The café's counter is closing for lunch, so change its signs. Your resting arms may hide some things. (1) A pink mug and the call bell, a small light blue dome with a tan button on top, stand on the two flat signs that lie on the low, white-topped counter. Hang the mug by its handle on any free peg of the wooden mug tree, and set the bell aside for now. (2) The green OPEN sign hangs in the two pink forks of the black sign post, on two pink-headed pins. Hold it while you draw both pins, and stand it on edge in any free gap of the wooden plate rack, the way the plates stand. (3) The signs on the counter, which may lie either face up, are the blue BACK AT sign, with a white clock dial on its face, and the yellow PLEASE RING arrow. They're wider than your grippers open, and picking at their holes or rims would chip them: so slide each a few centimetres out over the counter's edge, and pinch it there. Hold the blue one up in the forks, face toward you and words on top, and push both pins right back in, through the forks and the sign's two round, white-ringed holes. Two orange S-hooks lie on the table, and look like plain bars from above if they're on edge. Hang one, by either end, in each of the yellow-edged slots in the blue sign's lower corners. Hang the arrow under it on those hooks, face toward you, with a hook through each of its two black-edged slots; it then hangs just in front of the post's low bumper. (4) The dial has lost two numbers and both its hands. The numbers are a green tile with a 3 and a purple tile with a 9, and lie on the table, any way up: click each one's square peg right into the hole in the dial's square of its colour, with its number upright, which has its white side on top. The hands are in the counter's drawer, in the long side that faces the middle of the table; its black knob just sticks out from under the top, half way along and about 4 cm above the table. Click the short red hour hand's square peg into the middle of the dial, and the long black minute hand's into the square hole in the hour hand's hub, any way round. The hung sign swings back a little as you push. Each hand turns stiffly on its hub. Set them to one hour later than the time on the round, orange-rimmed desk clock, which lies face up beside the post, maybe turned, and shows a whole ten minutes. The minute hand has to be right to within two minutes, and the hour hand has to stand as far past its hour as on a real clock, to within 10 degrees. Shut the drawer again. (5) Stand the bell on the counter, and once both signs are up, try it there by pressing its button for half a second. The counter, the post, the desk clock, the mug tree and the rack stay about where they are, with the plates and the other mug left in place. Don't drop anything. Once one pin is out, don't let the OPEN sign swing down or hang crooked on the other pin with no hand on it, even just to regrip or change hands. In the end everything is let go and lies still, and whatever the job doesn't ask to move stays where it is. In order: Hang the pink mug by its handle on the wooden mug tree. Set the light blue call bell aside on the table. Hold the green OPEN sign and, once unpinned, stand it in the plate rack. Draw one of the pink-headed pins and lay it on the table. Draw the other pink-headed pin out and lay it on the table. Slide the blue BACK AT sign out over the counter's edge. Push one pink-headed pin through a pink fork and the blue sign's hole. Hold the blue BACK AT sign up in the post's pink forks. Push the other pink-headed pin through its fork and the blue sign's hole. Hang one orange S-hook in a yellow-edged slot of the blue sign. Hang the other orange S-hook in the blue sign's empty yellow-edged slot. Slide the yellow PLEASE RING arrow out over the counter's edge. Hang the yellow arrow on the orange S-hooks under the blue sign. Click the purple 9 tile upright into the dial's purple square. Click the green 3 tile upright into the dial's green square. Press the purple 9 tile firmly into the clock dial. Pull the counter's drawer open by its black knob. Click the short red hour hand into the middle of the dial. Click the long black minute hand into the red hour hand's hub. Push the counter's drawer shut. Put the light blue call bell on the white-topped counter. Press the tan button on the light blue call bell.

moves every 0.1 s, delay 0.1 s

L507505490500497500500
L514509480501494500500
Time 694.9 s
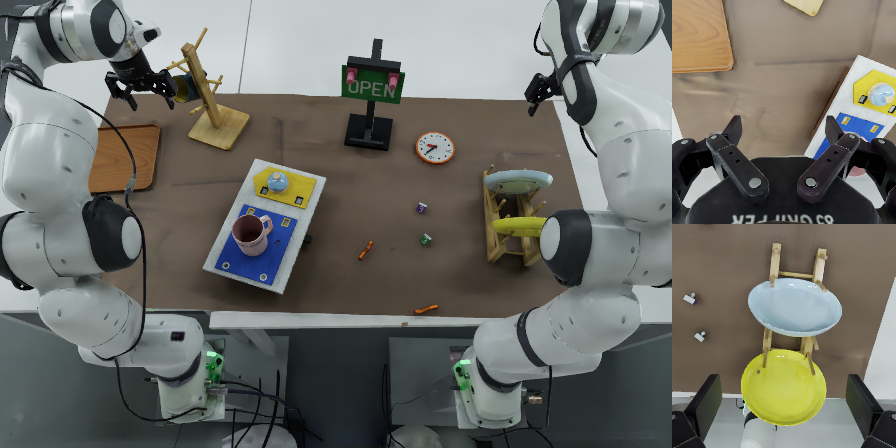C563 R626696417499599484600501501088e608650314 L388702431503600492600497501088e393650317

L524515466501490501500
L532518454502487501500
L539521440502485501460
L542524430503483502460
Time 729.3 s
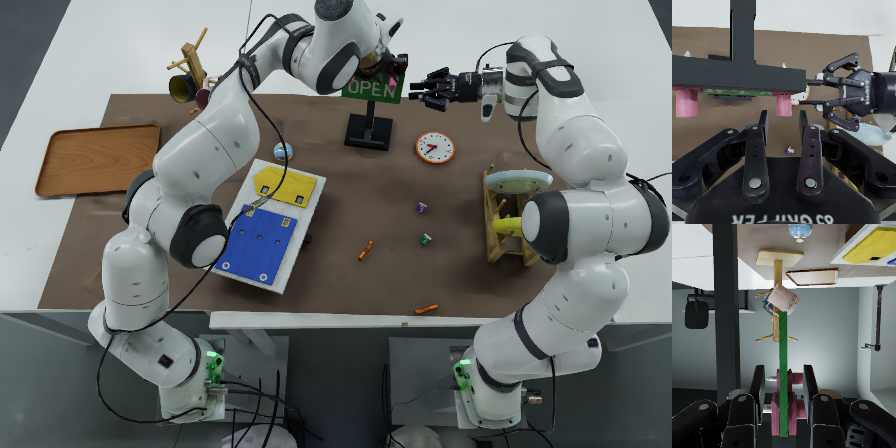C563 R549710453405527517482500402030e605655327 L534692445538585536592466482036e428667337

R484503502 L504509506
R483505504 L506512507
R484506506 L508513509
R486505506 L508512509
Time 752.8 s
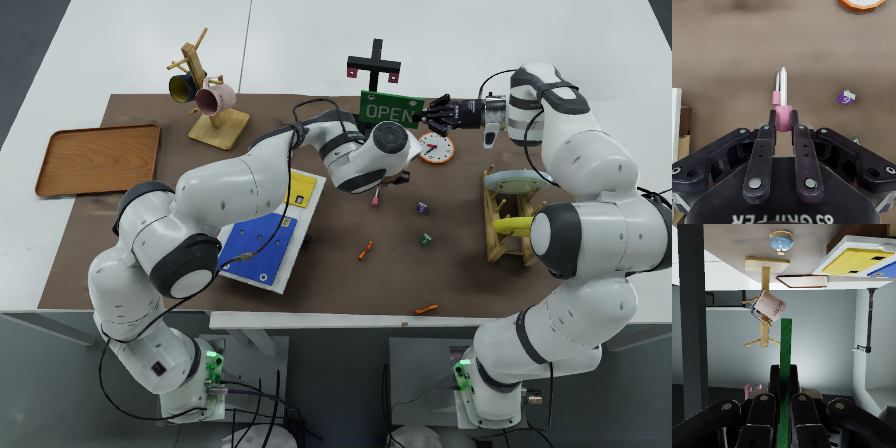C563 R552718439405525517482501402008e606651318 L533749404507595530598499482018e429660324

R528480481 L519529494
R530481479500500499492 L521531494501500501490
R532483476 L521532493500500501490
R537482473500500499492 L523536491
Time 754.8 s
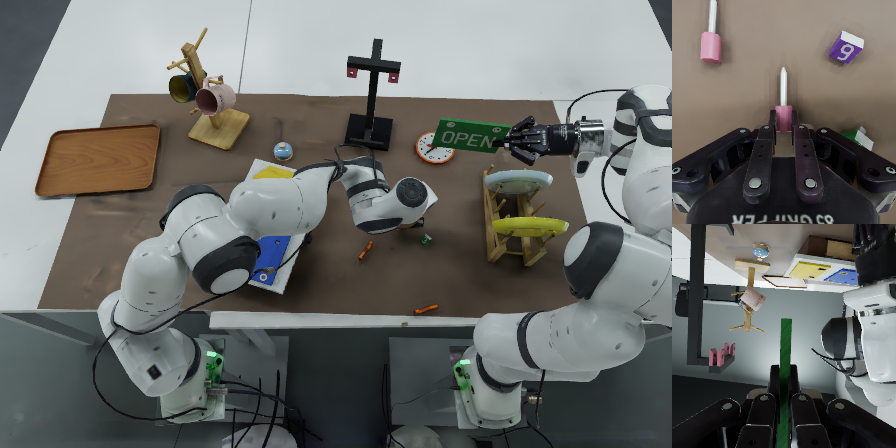C563 R598710410404525516486508401008e613647301 L546783388506597524598499482018e442672329

R530509479 L508507512
R533512481502500499493 L508505512
R534515481 L508504512
R539519480502498499493 L508503512
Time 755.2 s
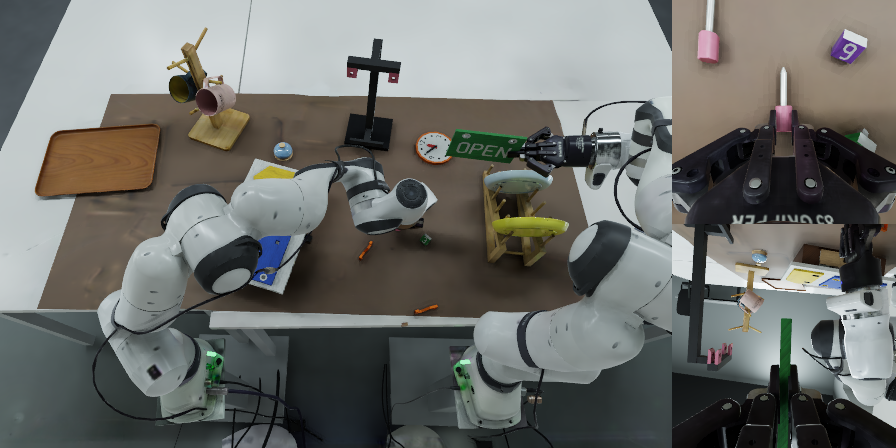C563 R608712403405526517486511402008e615648300 L546784388506597524598499482018e443673329

R532516486 L508503512
R536518488 L508503510
R539520490501498499493 L507503507
R545522489 L504502504
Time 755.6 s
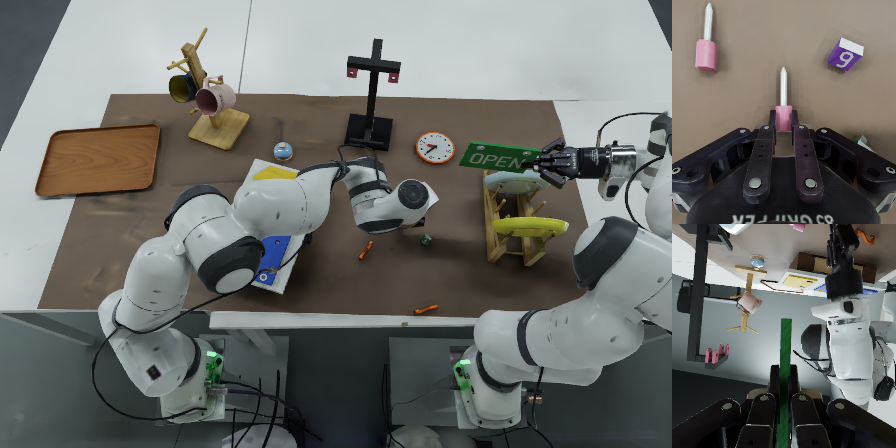C563 R615716398405525517486513402008e617648301 L548785391506596527598499482018e444674330

R537518493 L501500502
R540518495500498499493 L498498500
R542518497501497499492 L497498499
R541517497501497498492 L497498499
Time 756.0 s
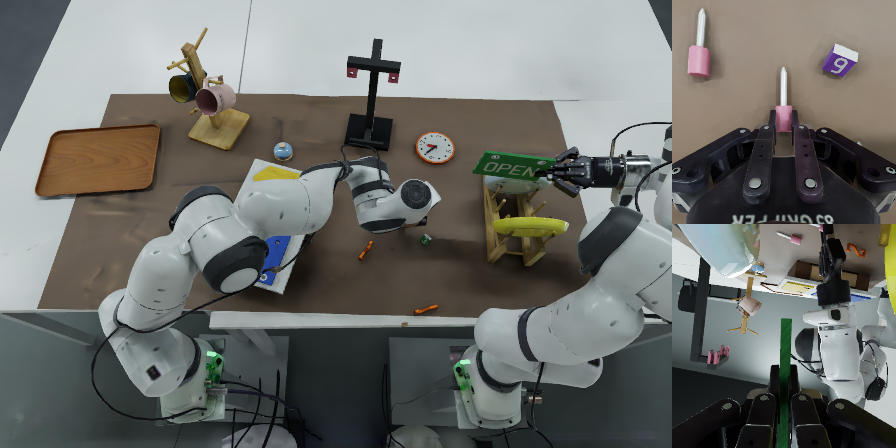C563 R625720395405524518486515402008e620649306 L549786392506596527598499482018e445675330

R547518499500497498492 L497498499
R549519500500497498492 L498498498
R540516500500497498493 L498498498
R538516503500497498493 L498498498
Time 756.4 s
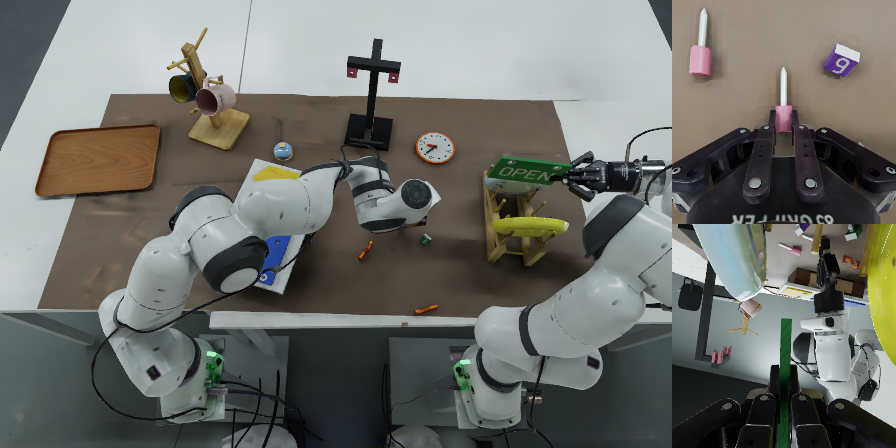C563 R636723393405524518486517403008e625652312 L549786392505596527598500482018e445675330

R533515504499496498492 L498498499
R531513505499496498492 L498498499
R524511503499497498493 L498498499
R518514502499497498493 L498499499
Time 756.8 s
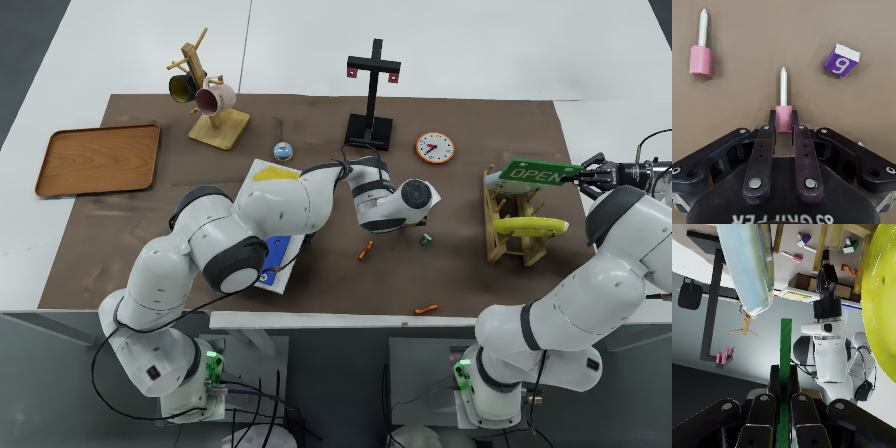C563 R644726394405524518487519403008e629655318 L549785392505596527598500482018e445675330

R512516500498497499492 L498499499
R509517499498498499493 L498500498
R508517499498498499493 L498501498
R508517499 L498501498
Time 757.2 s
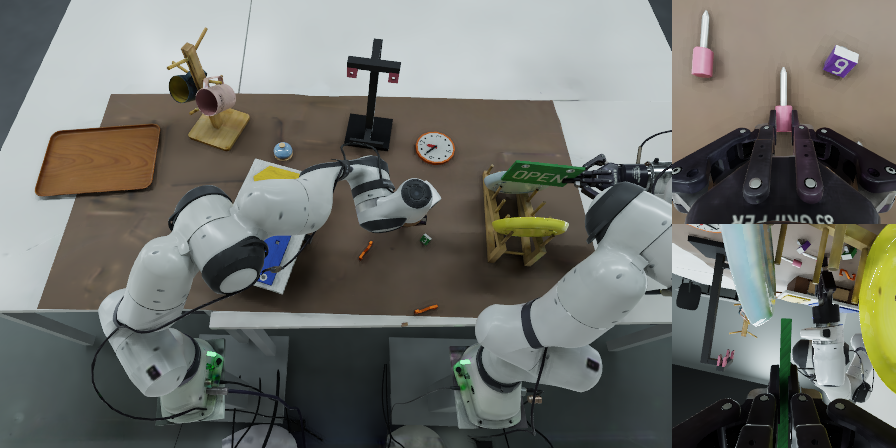C563 R646729395404524517487518403008e631657321 L549785392505596527598500482018e445675330

R508516499 L498501498
R508516499 L499501498
R508515499499498498493
R508512499499498498492
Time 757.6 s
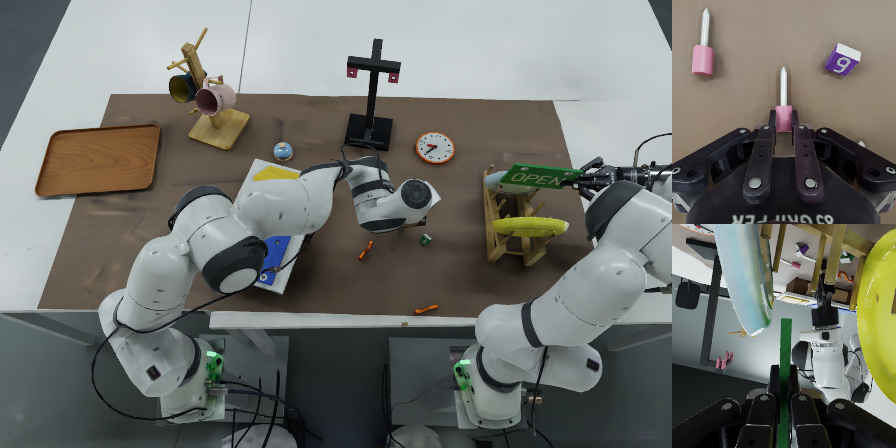C563 R646732395404523516488518402008e632658322 L549785391505596527598500482018e445675330

R507510499499499497493
R507508499498499497492
R507508499498499497492
R507508499498499497492
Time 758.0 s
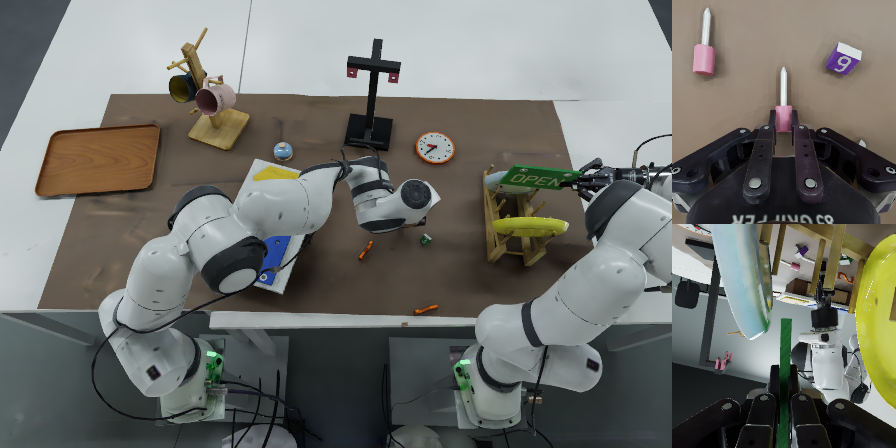C563 R646732395404523516488519402008e632658323 L548785391505596527598500482018e445675330

R507507500
R505506501
R503504502
R501503501
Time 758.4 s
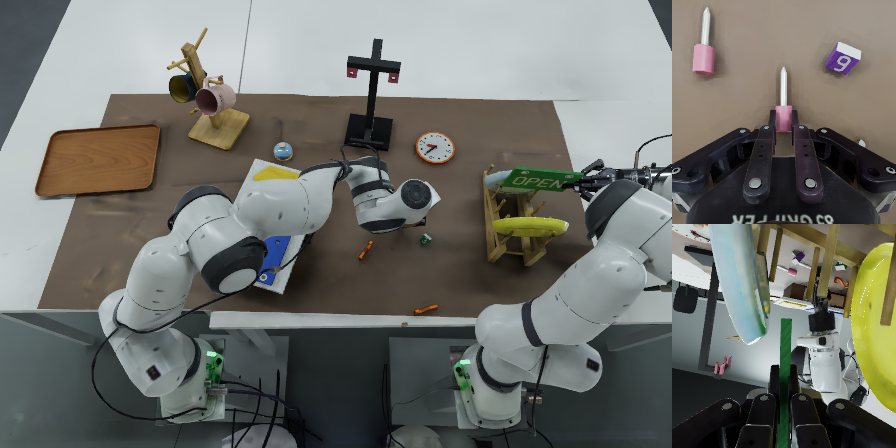C563 R648734394405526515489517402008e633659323 L548785391505596527598500482018e445675330

hold
hold
R498499500
R498499500
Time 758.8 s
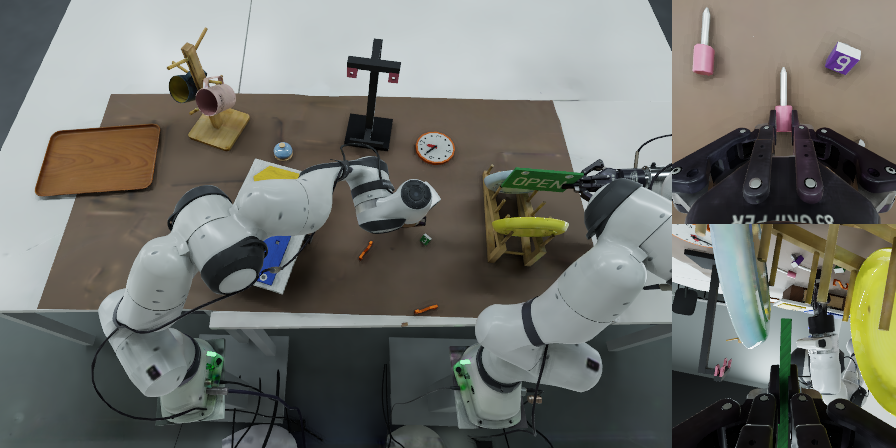C563 R648734395405526515489517402008e633659324 L549785391505596527598500482018e445675330

R498499500
hold
hold
hold
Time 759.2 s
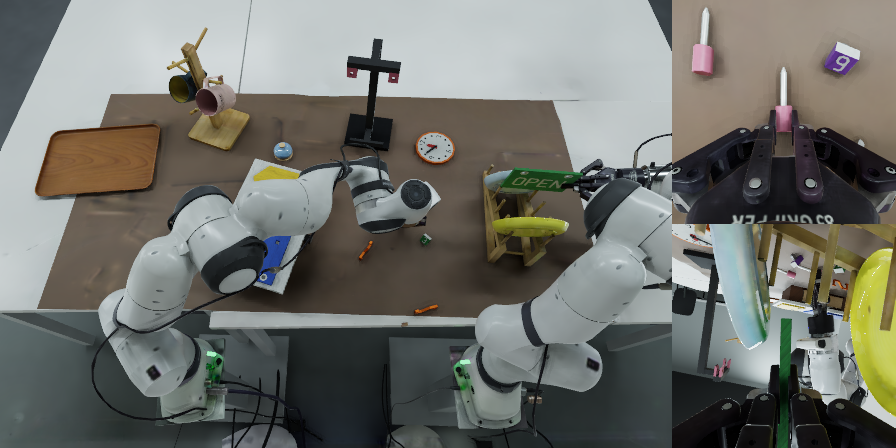C563 R648734395405526515489517402008e633659324 L549785391505596527598500482018e445675330

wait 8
R499511500502500501493
R499523500504500502493
R499535502504500502493
R500545504504500502493
R501547506504500502493
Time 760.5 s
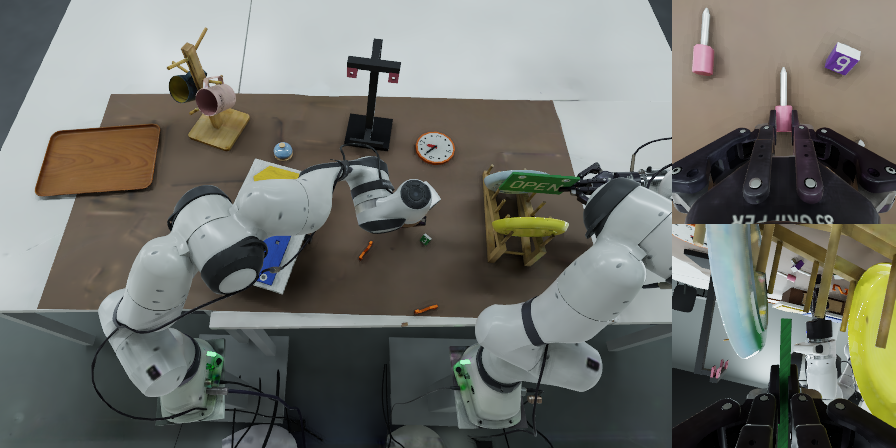C563 R648739394405526515490521403008e633660325 L549785391505596527598500482018e445675330

R501544508504500502493
R501532508503500502493
R501525509504501502493
R502520510506502501493
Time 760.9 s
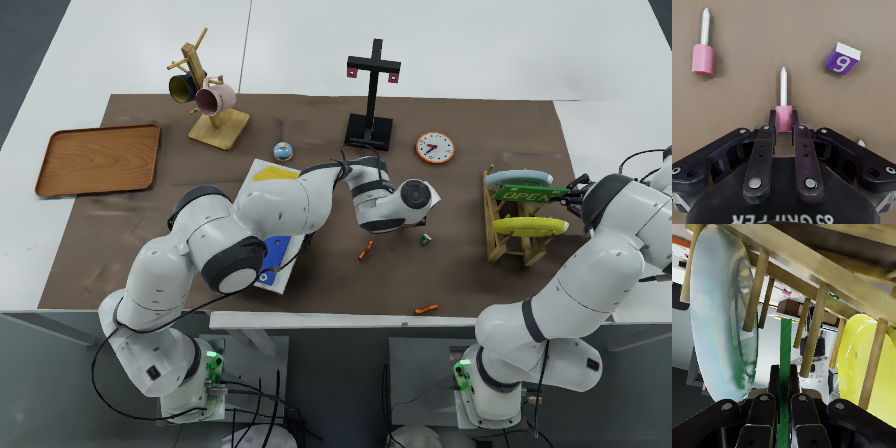C563 R647752394404525514492524403008e636665331 L549785391505596527598500482018e445675330

R503514510506502501493
R503513510506502502493
R502512510506503502493
R502513510506503502493
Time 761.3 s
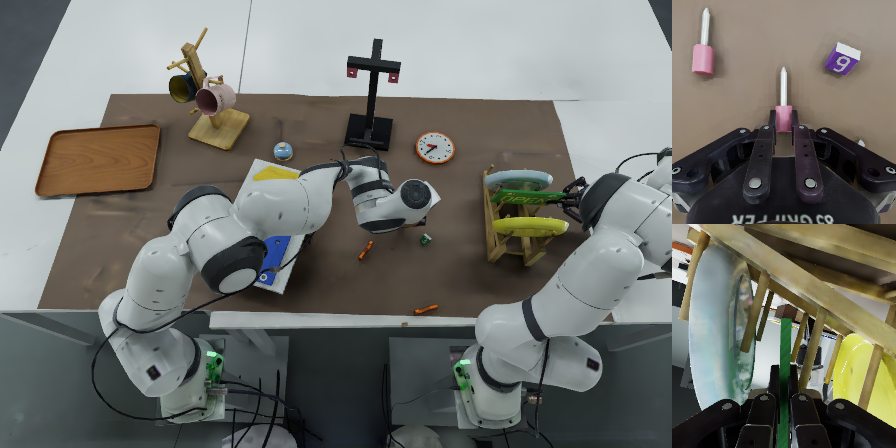C563 R647755394405526515493528404008e637666332 L549785391505596527598500482018e445675330

R502513509506503502493
R502510508504503503493
R502510508503503503493
R503510508503503503493
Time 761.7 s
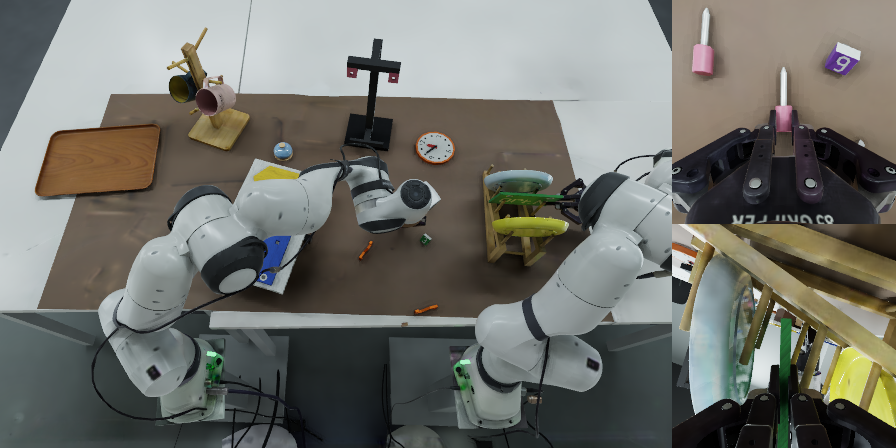C563 R647758395405526516493532406008e637667333 L549785391505596527598500482018e445675330

R503510508503503503493
R503508508502503503493
R502506508502503503493
R502504508502503503493
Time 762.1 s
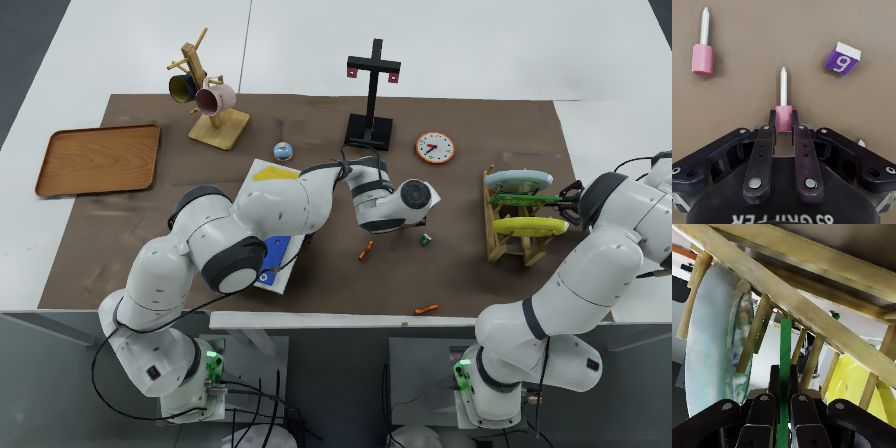C563 R647760395405526516493533406008e638668334 L549785391505596527598500482018e445675330

R503502508502503503493
R503502508501503503493
R503502508501503503493
R503503506501503502493
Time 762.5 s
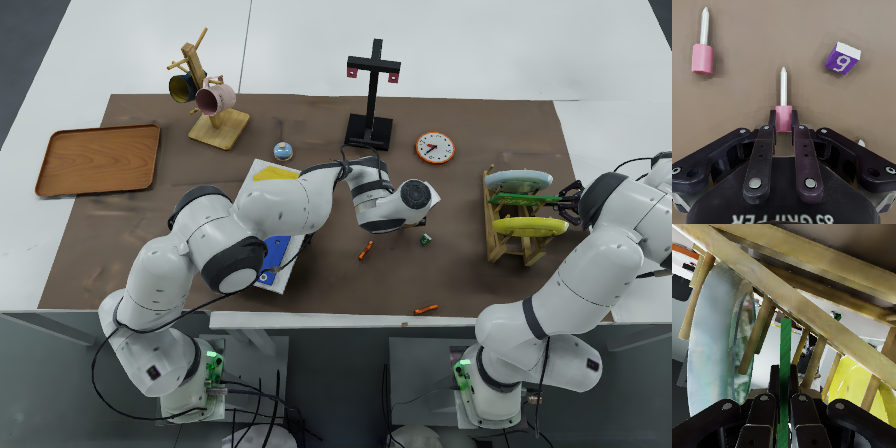C563 R647760396405524517492535407008e638668334 L549785391505596527598500482018e445675330

R503503504
R502501503
hold
hold
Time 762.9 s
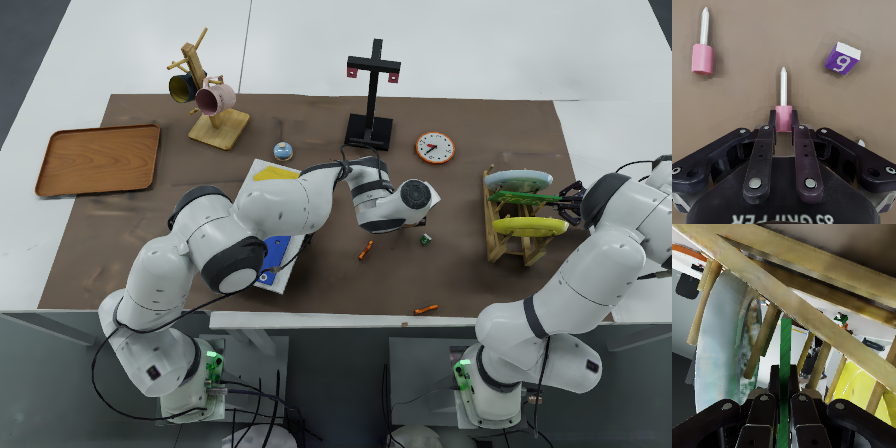C563 R648761396405523520489535407008e639669334 L549785391505596527598500482018e445675330

hold
hold
hold
hold
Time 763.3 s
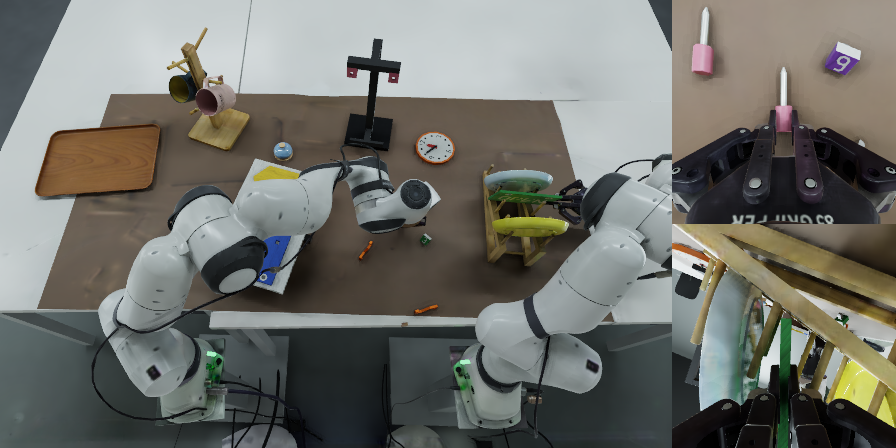C563 R648761397405523519490535407008e639669334 L549785391505596527598500482018e445675330

hold
R499500499499499500515 L500500500499500500519
R499500499499499500515 L500500500499500500519
R499500499499499500515 L500500501499500500519
R499500499499499500506 L500500501500500501509
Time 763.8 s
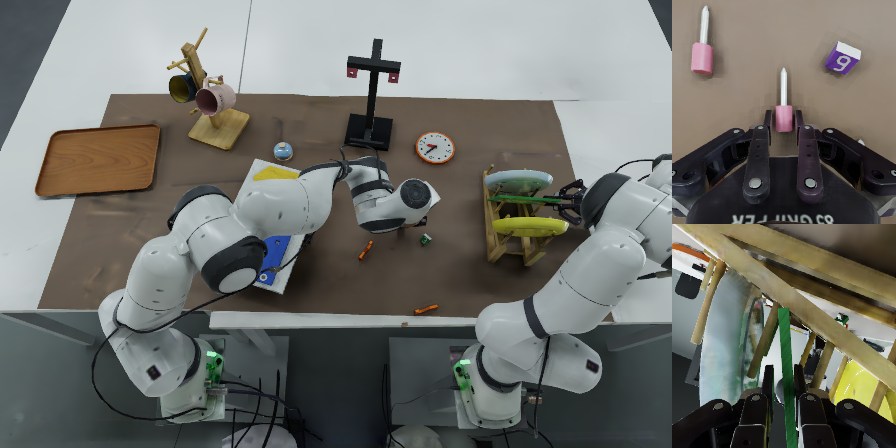C563 R648761397405523519490535407023e639669334 L549785391505596526598499483037e445675330

hold
hold
hold
hold
hold
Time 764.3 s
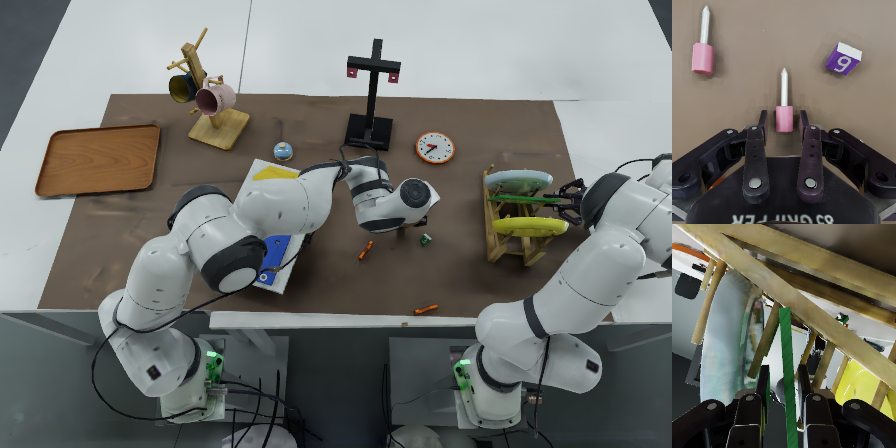C563 R648761397405523519490535407023e639669334 L548785391505596526598499483036e445675330

R500501498
R501501498
R513498496 L501485500
R526495494 L500472500
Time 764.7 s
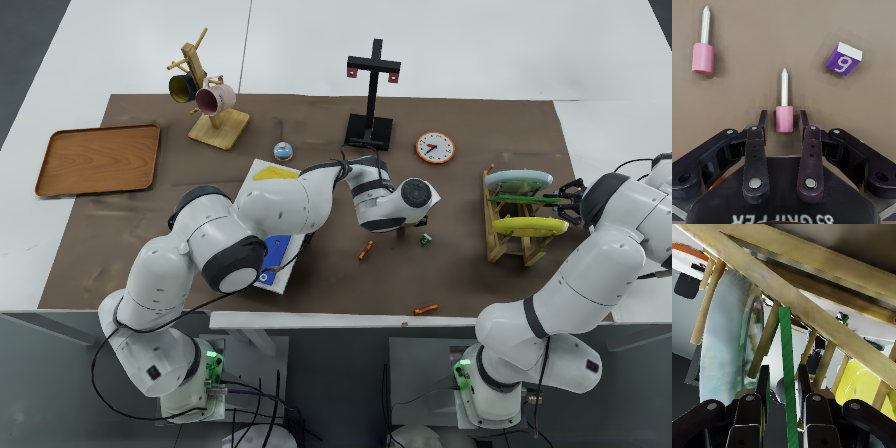C563 R648761397404523519490535407023e640670335 L549785391504596526599500483036e445675330

R537492492 L494466498500504500500
R544491491 L486465494499508501500
R534495493 L471470488498515502500
R522498496 L458477483498520503500
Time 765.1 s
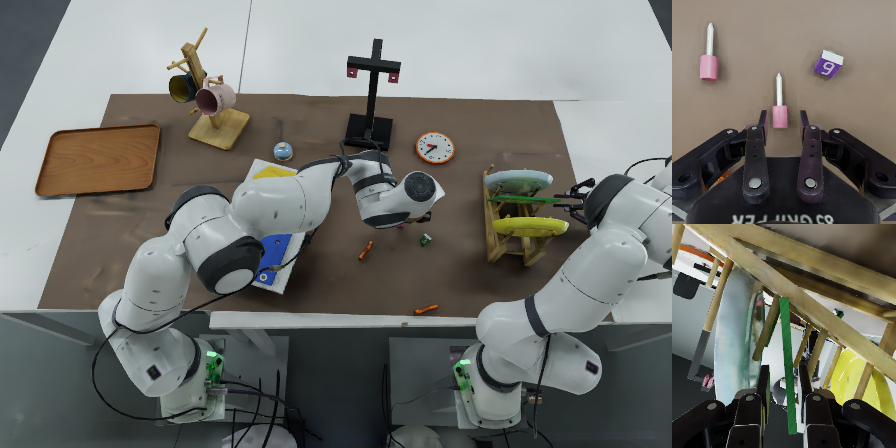C563 R656758395405523518490535407023e642671335 L550777391505596526597501477036e443673329

R510501498 L441481476497527504500
R503501499 L431483471497531505500
L423482467497535505530
L419481465497537505530
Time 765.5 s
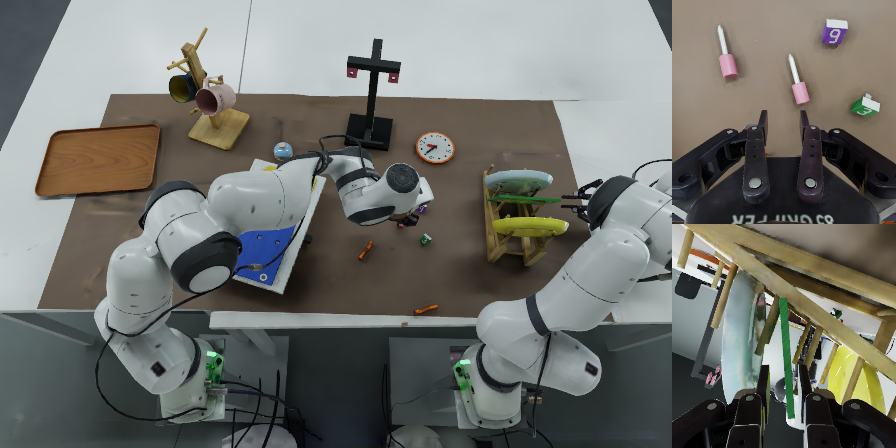C563 R660758395404523519490534407023e645673335 L537772386507598519585504447038e432663325

L417480464498539505528
L416481465499539505515
L418482466500538504500
L420483467500536504500
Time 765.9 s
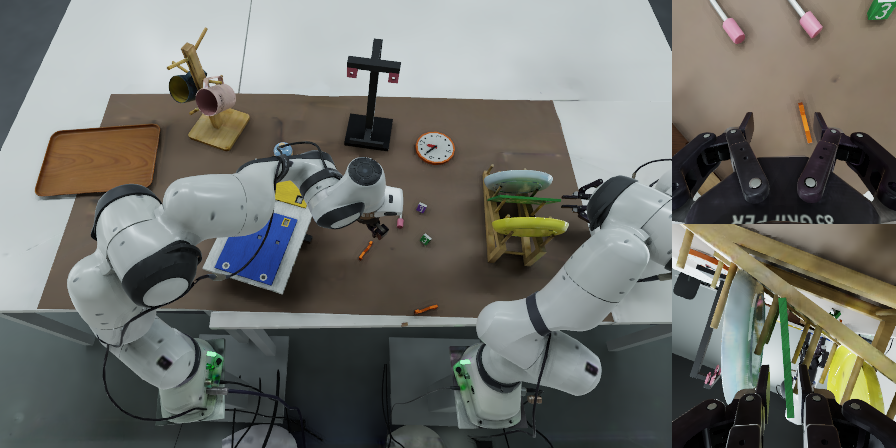C563 R660758395404523518491534407023e645673335 L520767379508599510560504420066e420654317

L422484469501535504500
L423485470501534505500
L423485470500534506500
L423485471500533505500
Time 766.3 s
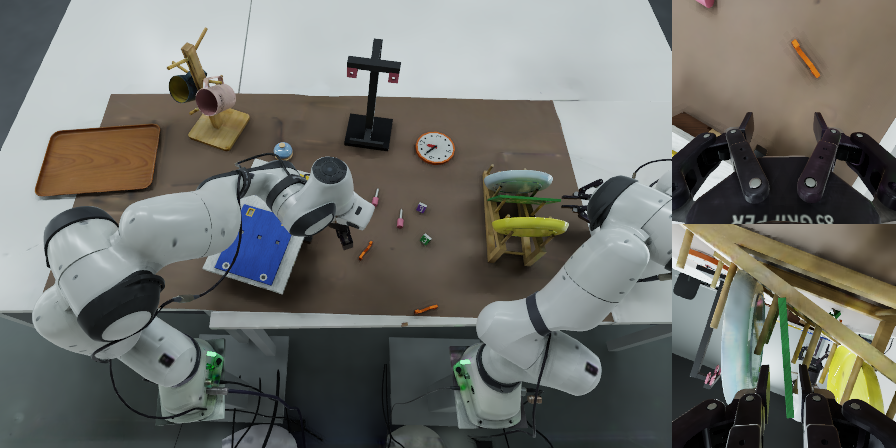C563 R660758394404523518491534407023e645673335 L502763370507600504524502403066e409649303

L425485472500532505500
L427485472500532504500
L436488473500528503500
L444491475500524502500
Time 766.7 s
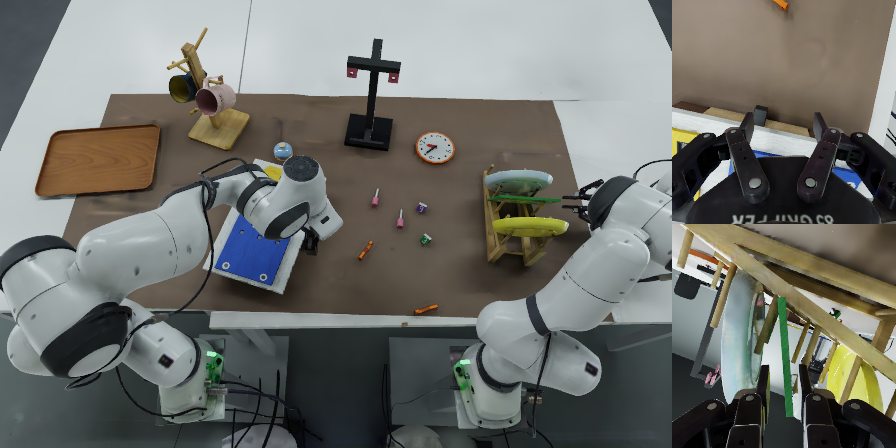C563 R660758394405523518490534407023e645673335 L483758364502600500489500401066e399647291

L457502480501516501500
L467512484501511501500
L477523489501505500500
L484529493
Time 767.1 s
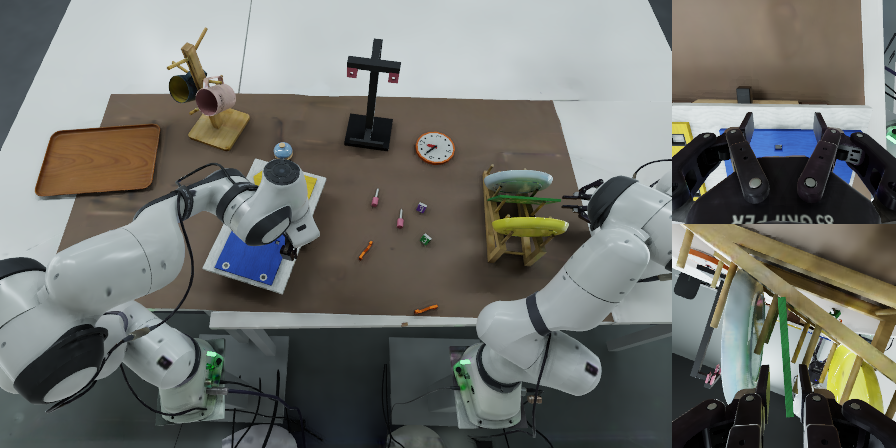C563 R660758394404523518490534407023e645673335 L473758359499600498469498405066e393647284

L488524497
L491517498
L493511499
L494507500
